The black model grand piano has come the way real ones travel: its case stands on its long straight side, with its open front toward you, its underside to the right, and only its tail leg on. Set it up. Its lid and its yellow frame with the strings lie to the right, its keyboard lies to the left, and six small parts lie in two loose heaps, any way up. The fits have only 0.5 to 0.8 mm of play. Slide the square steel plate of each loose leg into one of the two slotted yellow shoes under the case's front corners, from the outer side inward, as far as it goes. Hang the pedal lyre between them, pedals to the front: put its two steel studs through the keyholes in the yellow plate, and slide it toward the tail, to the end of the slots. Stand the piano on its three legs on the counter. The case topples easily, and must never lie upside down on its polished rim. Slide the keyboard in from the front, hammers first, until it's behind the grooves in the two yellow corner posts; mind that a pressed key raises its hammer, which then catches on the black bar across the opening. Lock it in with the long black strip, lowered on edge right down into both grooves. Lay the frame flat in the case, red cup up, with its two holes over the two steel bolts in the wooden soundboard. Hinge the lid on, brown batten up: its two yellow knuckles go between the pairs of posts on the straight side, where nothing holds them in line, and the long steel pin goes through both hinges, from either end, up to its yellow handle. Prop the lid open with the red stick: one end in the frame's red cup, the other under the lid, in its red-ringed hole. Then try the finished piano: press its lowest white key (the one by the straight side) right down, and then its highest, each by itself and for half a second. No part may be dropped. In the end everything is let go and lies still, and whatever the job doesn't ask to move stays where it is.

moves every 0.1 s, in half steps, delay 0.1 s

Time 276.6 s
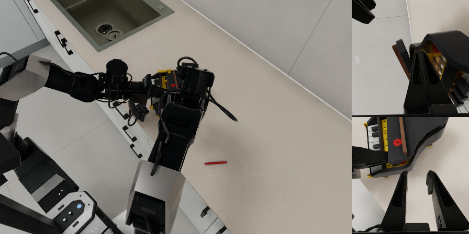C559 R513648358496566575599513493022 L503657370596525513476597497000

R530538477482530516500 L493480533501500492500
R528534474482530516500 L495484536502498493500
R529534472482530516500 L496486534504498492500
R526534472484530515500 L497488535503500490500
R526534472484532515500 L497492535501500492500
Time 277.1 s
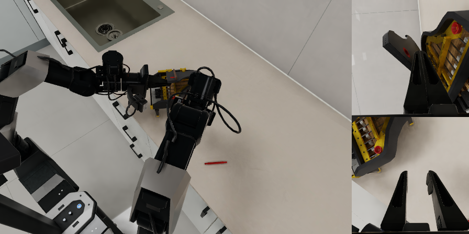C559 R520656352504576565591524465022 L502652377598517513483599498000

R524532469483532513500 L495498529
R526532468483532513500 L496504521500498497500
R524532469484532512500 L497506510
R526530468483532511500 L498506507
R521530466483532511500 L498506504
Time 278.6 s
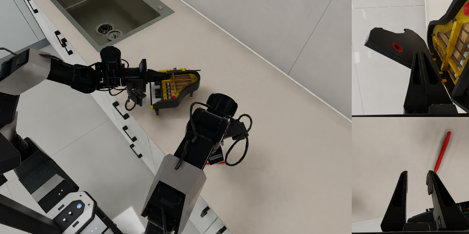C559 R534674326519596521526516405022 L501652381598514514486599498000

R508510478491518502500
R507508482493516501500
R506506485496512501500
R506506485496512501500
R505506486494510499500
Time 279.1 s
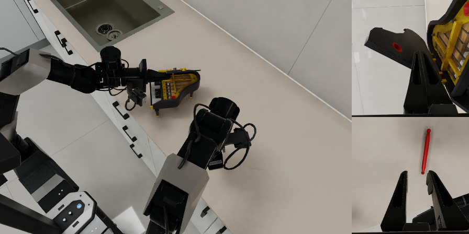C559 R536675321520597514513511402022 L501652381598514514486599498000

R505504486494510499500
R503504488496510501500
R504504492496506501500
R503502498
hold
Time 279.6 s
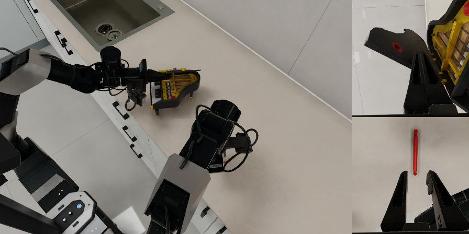C559 R536677319519598509508507401022 L501652381598514514486599498000

hold
hold
hold
hold
hold
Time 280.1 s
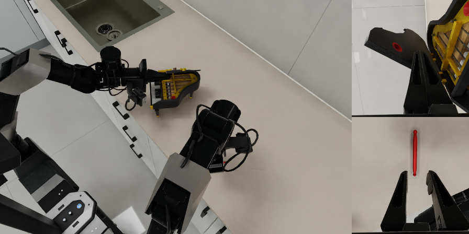C559 R537677319520598508508507401022 L501652381598514514486599498000

R501512502
R502526503497500502500
R504536502494500505500
R506536501494500505500
R506532501494498505500
R503526500495498504500
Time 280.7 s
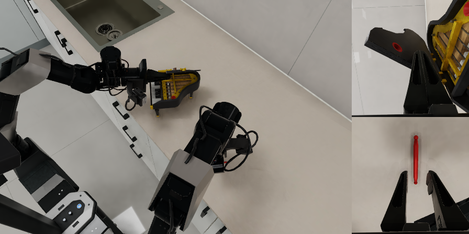C559 R538683319518598505508504400022 L501652381598514514486599498000

R501522502
R501518502497500502500
R500514500
R501516502
R503516500497498502500
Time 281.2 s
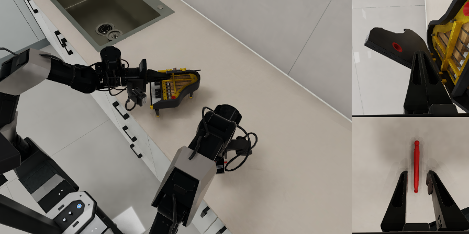C559 R538686320517598503508502400022 L501652381598514514486599498000

R502512499
R500508500
hold
hold
hold
R500502500501500502478
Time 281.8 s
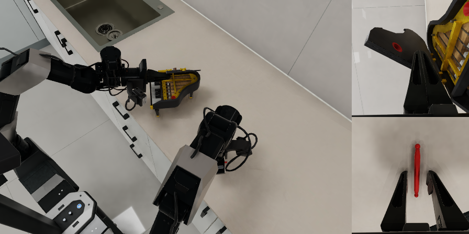C559 R539688320516599502508501400022 L501652381598514514486599498000

R500502500501500502478
R500500500500500500490
R500500500500500500495
R500500500500500500495
R500500500500500500495
R498482501
R498464501
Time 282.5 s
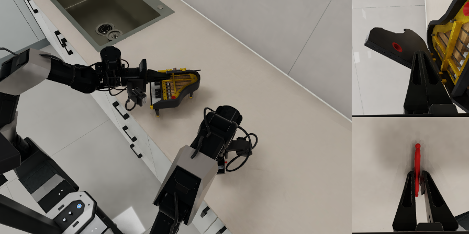C559 R538688319515599502508500400006 L501652381598514514486599498000

R500454503
R501452504
R501468504
R501488504
hold
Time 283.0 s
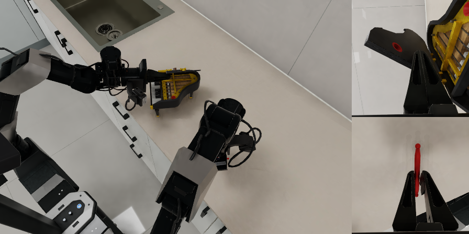C559 R539680320516599502508501400006 L501652381598514514486599498000

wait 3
R498498507503496500495
R495498514507492502495
R492498529514486505495
R489498541519480505495
R487496545522478506495
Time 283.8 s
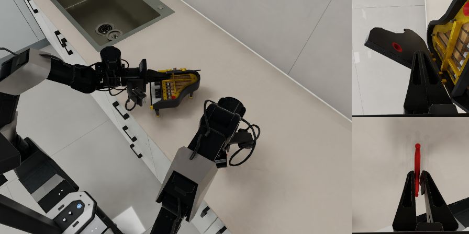C559 R537680325512599511517509402006 L501652381598514514486599498000

R486494544522476506495
R485490542524476504495
R485490542524476504495
R485486542524476502495
R485484542524474502495
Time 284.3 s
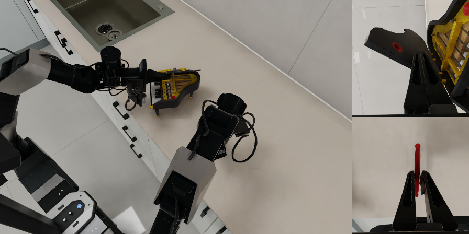C559 R534678336503595532536529411006 L501652381598514514486599498000

R483482541524474502495
R483482541524474499495
R484480538526474498495
R481476537526474498495
R483474533526474498495
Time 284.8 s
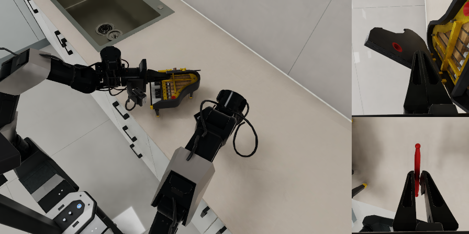C559 R529674346493586551555546431006 L501652381598514514486599498000

R481472535526474498495
R480472530525474496495
R480472530526474495495
R479470529528474494495
R480468526527474492495
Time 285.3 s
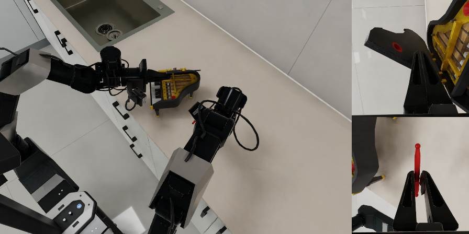C559 R524667355482572567571557458006 L501652381598514514486599498000

R479466522527474492495
R479466522528474491495
R477466520528476491495
R475466517528476491495
R475464514530474490495
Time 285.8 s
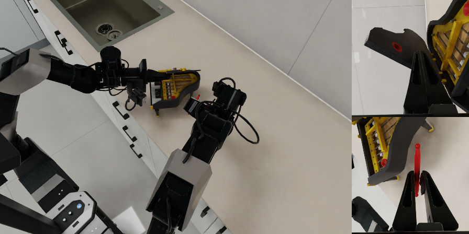C559 R519660360470557577581557489006 L501652381598514514486599498000

R476462511529474488495
R476464508529476488495
R475464507530476487495
R475470504530476487495
R476474501530476487495
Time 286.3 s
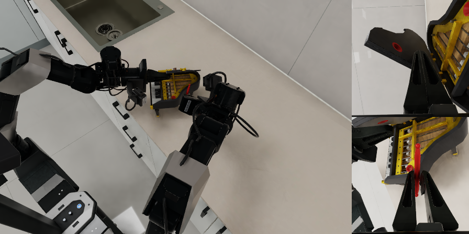C559 R513651363458540581586547522006 L501652381598514514486599498000

R474486500529476488495
R475494497529476488495
R474502492530478487495
R473508491530478487495
R476512501521484488495
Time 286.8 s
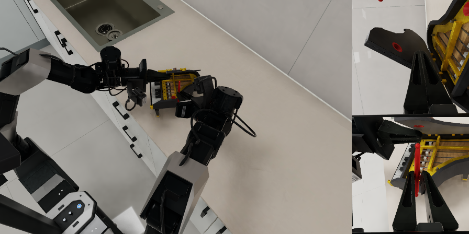C559 R507650362445524580583527549006 L501652381598514514486599498000

R481514515514488492495
R487510523508494497495
R494510525
R497508522
R499502521
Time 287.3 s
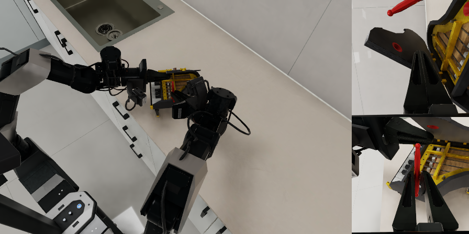C559 R504652366441522578581521555006 L501652381598514514486599498000

R499500518
R500500513
R500502513
R501502514
R499502511
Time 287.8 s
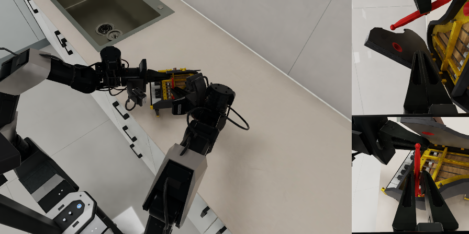C559 R504653369441521578581521555006 L501652381598514514486599498000

R499500506
hold
hold
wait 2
R501502504
R501504507
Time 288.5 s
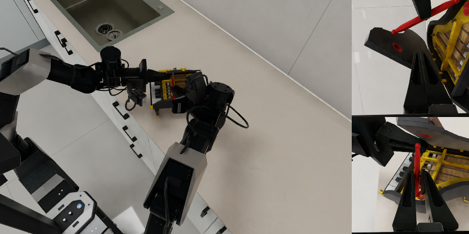C559 R504653370441521578581521555006 L501652381598514514486599498000

R499510508
R499514508
R499516508
R499516508
R499516506
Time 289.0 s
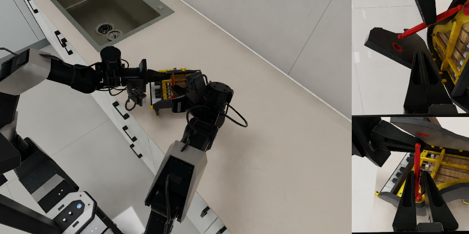C559 R504655372442521578581520555006 L501652381598514514486599498000

R500512503
R500510500
R500506500
R500504500
hold
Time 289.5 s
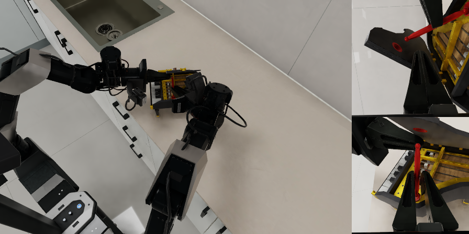C559 R503656373442521578581520555006 L501652381598514514486599498000

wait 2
L500502497
L501504494
L503510490
L503514488501502502500
L503514490
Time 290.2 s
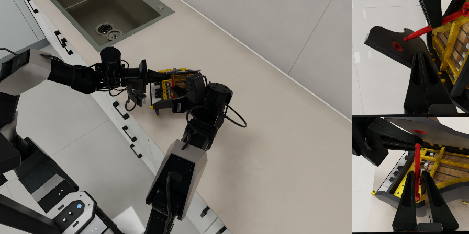C559 R503656373441521578581520555006 L501653381598514513486599498000

L503512490
L501508492
L501510489
L501512489
L503510490
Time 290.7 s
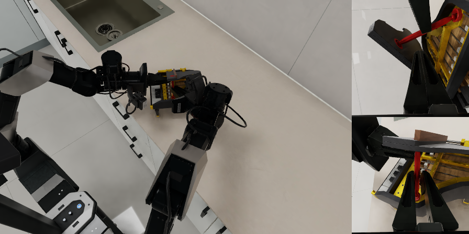C559 R503656373441521578581520555006 L502655379598514513486599498000

L501508492
L501506494
L501504494
L501502494
L501502494
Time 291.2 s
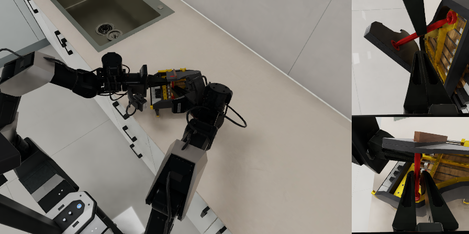C559 R503656373441521578581520555006 L502656379598514513486599498000

L502502496
hold
hold
hold
hold
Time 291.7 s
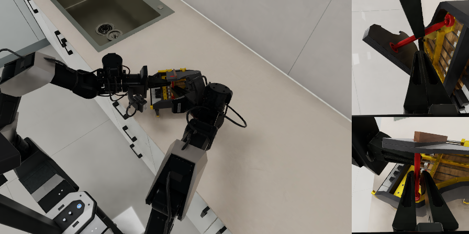C559 R503656373441521578581520555006 L502656378598515513485599498000

R500500500502500499515
R500500500502500499515
R500500500500500500511
hold
hold
hold
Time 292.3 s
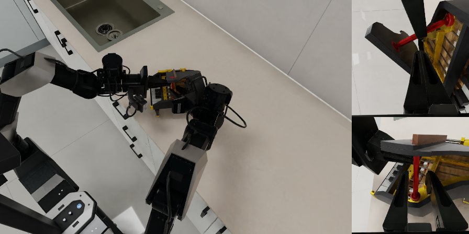C559 R503657373442521578581520555019 L502656378598515513485599498000

hold
R509494488
R516490478
R524488469
R527486466
R522488470
R517492477
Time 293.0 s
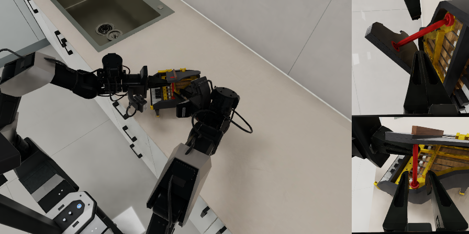C559 R508655367441521578581520555019 L502656378598515513485599498000

R513494480
R511494484
R509494485
R509494488
R510494487
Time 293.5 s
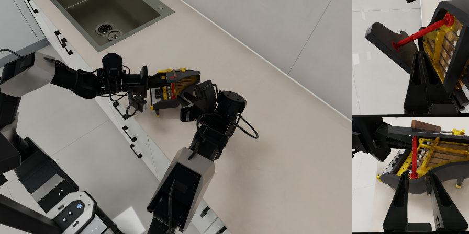C559 R510654364442521578581520555019 L502656378598515513485599498000

R509494485
R507494489
R504496495
hold
hold
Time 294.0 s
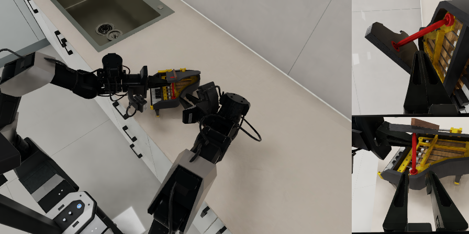C559 R511654362442521578581520555019 L502656378598515513485599498000

hold
R496496485502500499481
R492496473503500498481
R478506459506502495492
R466518450508502491500
R461542469507502492500
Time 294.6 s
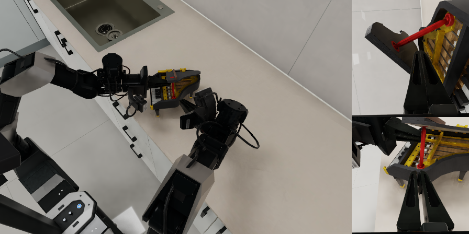C559 R508656355443520580582516555000 L502656378598515513485599498000

R462558494507502492500
R462566507505500494500
R458572502506502495500
R458566497508502494500
R457560493506500495500
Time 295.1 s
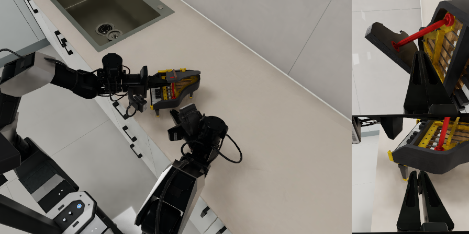C559 R500668355447517583584504554000 L502656378598515513485599498000

R462546497505500496500
R466534498503502498500
R469526499
R479518499501500502500
R486510508
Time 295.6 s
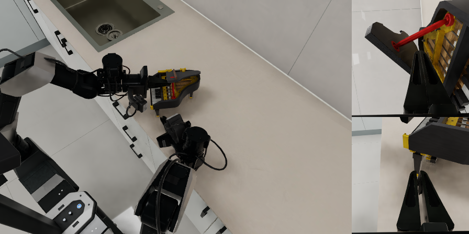C559 R493675355448515584585499553000 L502656378598515513485599498000

R490508513
R488506514
R489502516
R491500515
R493502513
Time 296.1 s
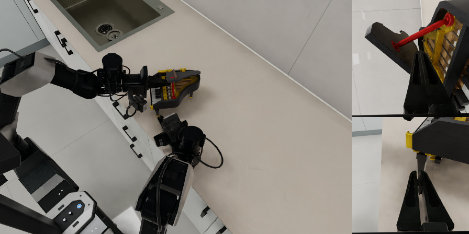C559 R491676357448515584585500553000 L502656378598515513485599498000

R493504513
R495502509
R496500505
hold
hold
